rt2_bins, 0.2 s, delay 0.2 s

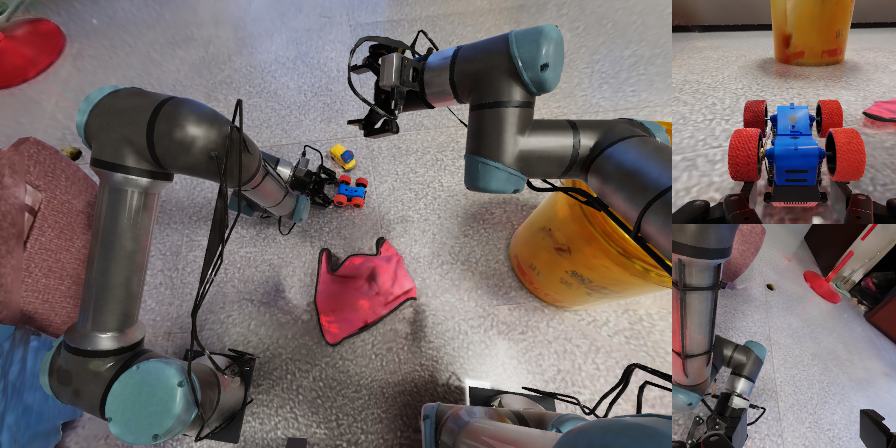R 535 52 440, 36 75 -55, 83 1 56, 87. L 564 94 24, -7 -89 -45, -100 8 0, 63. Camera 73 -2 876, 42 11 -90, 12 -99 -6

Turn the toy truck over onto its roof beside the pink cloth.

0 128 128 128 128 128 128 1 130 147 151 128 128 128 1
